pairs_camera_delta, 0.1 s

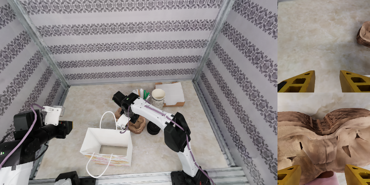R -57 154 812, -5 44 90, -84 -50 20, 52. L -340 145 602, 7 -9 99, 100 5 -7, 30. Camera 849, -2 -63 -77

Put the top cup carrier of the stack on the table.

R: position x=-1 y=+8 z=+17 rotation rx=+0.4 ry=-0.3 rz=-0.9 grip=-1
